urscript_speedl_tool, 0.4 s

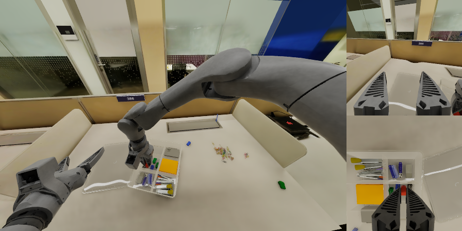R -154 577 271, 0 100 1, -98 0 19, 18. L -385 397 228, -33 39 86, 93 0 36, 119. Base. Camera 631, 0 62 78, 100 0 0

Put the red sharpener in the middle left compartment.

speedl(in_tool([0.020, -0.003, 0.037, 0.01, 0.04, 0.01]), a=5) # right
rq_move(242) # right
speedl(in_tool([0.000, 0.000, 0.000, 0.00, 0.00, 0.00]), a=5) # left
rq_move(2) # left
set_base([0.000, 0.000, 0.000])
